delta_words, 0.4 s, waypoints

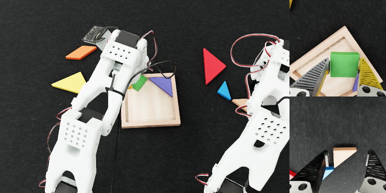R 241 513 240, -3 100 -3, 9 -3 -100, 41. L -5 494 275, 2 100 6, 57 -6 82, 32. Camera 540, 3 90 43, 100 -3 0

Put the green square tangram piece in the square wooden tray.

R right 0 close 1 L right 49 down 17 near 29 tipnear 1 cw 7 close 2
